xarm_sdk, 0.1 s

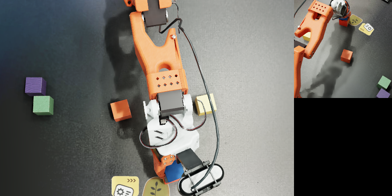R 326 74 55, 47 12 -88, -46 88 -13, 28. Camera 355 48 707, -21 -4 -98, -8 100 -2
arm.set_servo_cartesian([325.8, 73.8, 55.1, -171.6, 27.7, -148.4])
arm.set_gripper_position(207)

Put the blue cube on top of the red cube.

arm.set_servo_cartesian([327.0, 73.8, 51.5, -171.4, 28.4, -148.3])
arm.set_gripper_position(0)
